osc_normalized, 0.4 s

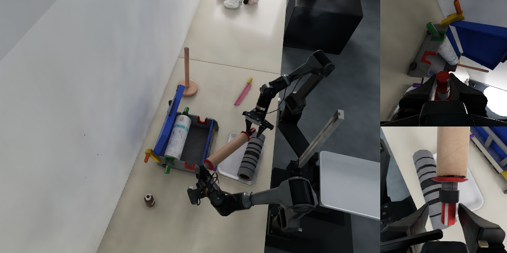R 180 -87 138, 6 47 -88, 84 -50 -21, 53. L 387 211 202, 51 -66 -55, 37 -41 83, 23. Camera 316 639 1234, 13 -52 -84, -97 -25 0

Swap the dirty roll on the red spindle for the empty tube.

[-0.009, 0.003, -0.001, -0.225, -0.330, -0.070, -0.08, -0.007, -0.005, -0.005, 0.127, 0.215, 0.041, 1.00]
